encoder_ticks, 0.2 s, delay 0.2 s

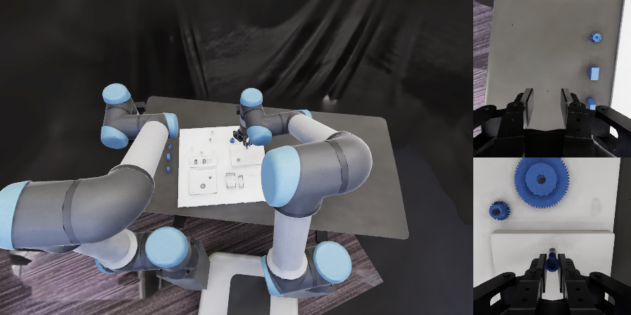R joints -164 -70 110 -130 -90 6, 488 28 69, -1 0 -100, 17 -99 0, 12. L joints -171 -91 123 -122 -90 -1, 399 447 143, 0 0 -100, 17 -99 0, 28. Camera -151 37 1080, 48 3 -87, 8 -100 1
184,1256,3300,568,1023,2119,12,104,1012,3451,655,1024,2039,28

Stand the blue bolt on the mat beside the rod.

181,1252,3301,568,1023,2116,0,104,1012,3451,655,1024,2039,28
